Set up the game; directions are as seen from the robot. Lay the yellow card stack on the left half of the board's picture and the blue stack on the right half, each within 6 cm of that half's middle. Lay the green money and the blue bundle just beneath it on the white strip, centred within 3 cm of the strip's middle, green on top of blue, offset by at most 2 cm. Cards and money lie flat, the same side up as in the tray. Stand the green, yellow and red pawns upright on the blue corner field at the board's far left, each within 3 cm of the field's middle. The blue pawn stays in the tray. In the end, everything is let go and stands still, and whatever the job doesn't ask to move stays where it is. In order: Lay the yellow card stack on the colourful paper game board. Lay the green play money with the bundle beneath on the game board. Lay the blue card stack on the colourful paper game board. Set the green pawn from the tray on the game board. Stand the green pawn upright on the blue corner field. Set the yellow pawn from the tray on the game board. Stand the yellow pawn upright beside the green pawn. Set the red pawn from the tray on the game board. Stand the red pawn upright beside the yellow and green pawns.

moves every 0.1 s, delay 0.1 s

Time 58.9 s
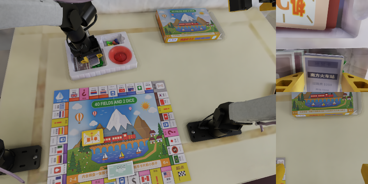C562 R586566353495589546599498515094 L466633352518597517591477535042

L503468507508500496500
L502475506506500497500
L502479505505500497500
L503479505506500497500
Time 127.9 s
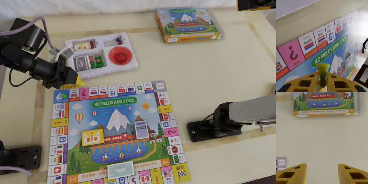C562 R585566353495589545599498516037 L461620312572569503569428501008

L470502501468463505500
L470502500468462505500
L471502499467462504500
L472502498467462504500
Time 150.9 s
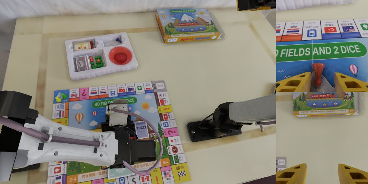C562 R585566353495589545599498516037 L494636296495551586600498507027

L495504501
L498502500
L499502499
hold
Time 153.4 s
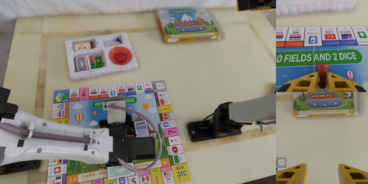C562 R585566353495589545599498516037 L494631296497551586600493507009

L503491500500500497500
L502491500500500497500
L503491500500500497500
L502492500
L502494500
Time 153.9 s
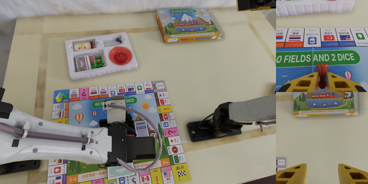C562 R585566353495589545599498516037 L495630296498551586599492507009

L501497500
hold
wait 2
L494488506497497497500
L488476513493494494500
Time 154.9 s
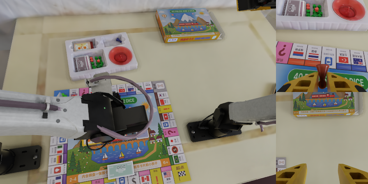C562 R585566353495589545599498516037 L485619304490561579597488522009

L454506514464481487500
L456510509463481484500
L461511503464482480500
L464509501466482476500
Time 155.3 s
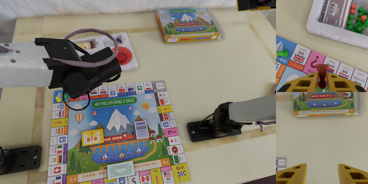C562 R585566353495589545599498516037 L464617314479584549585491552009

L470507497470482472500
L474506494472482469500
L478507489475483466500
L480509486477482464500
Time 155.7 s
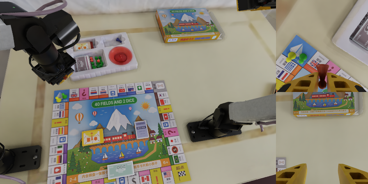C562 R585566353495589545599498516037 L446619317496599515561490578008

L484509486480482462500
L487508489483481461500
L492506491489483462500
L496505494493484464500
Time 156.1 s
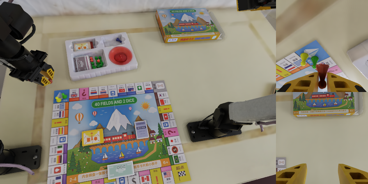C562 R585566353495589545599498516037 L436621315523597500537491592008

L505506497498488470500
L510508499500492476500
L517513497499497483500
L519516496498499488500
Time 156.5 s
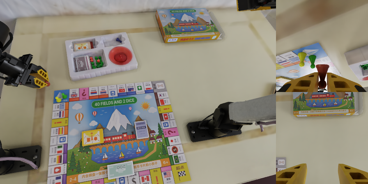C562 R585566353495589545599498516037 L433624315550586504517485598008

L516513494497500492500
L512510493495499494500
L510507494495500495500
L509506495495500495500
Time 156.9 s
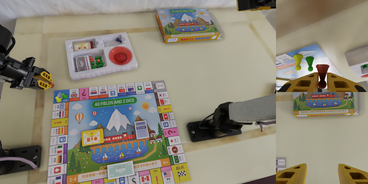C562 R585566353495589545599498516037 L435627315554584507515483597008

L508506495495500496500
L508506495495500496500
L506505496497500497500
L504503498498500498500
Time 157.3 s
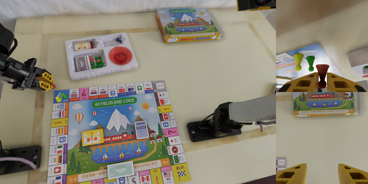C562 R585566353495589545599498516037 L436628314556583504515485598008

L502501499
hold
hold
hold
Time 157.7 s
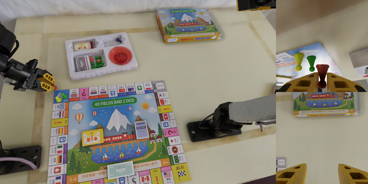C562 R585566353495589545599498516037 L437628314557582503514486598008

hold
L500504498498500500500
L500509496496500500500
L500508496496500500500
L501508495496500500500
L501507495496500500500
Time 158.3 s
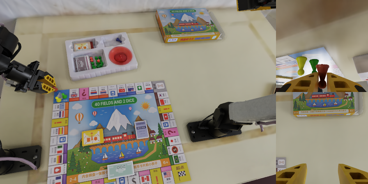C562 R585566353495589545599498516037 L437630313557582500514490598008

L501508495496500500500
L500508496496500500500
L500508496496500500500
L500508496496500500500
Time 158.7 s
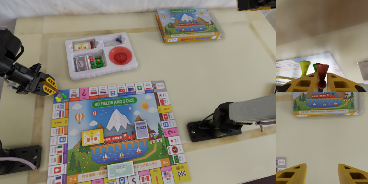C562 R585566353495589545599498516037 L437633311558582496514494599008

L500507496497500500500
L500504498
L500502499
hold
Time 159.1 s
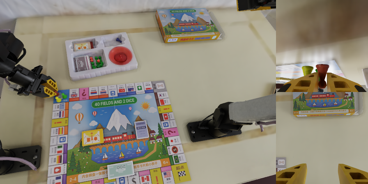C562 R585566353495589545599498516037 L437634310558581494514497599008

hold
L499501499500500500514
L500501499500500500505
L500501499
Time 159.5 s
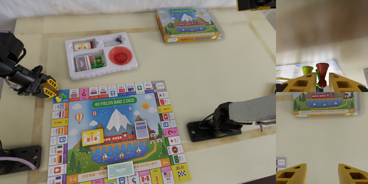C562 R585566353495589545599498516037 L437635310558581494514497599013

hold
hold
hold
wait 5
L496491502501500500513
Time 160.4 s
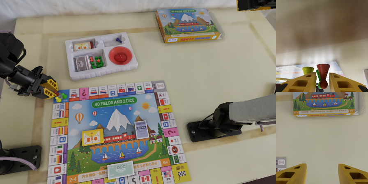C562 R585566353495589545599498516037 L437635310558581494514498599014

L492482503502500500513
L486469505503500500507
L480457513507500500500
L477451517509501501500
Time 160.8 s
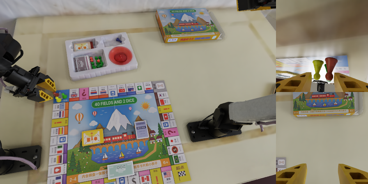C562 R585566353495589545599498516037 L436632307558581489514504599026

L476451516509502501500
L477454514508503501500
L477456513508503502500
L481464511509503503500
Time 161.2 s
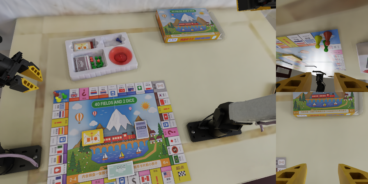C562 R585566353495589545599498516037 L430618309560579489512504599026

L483472509508503504500
L487482506507503504500
L490488505506502504500
L492492504506502504500
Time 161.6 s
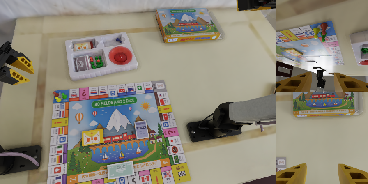C562 R585566353495589545599498516037 L427609312560579491514502599026

L492492503505501503500
L492492503505501503500
L492492503505501503500
L494493503504501503500
